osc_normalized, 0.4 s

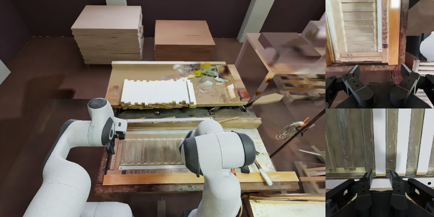R 344 -288 25, -3 -1 -100, 0 -100 1, 35. L 328 225 315, -2 0 -100, -100 0 2, 85. Camera -87 0 1126, 63 -3 -78, -3 -100 2

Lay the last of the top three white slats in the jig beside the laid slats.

[0.000, -0.004, 0.149, 0.000, 0.000, 0.000, 0.17, 0.000, 0.000, 0.000, 0.000, 0.000, 0.000, -1.00]
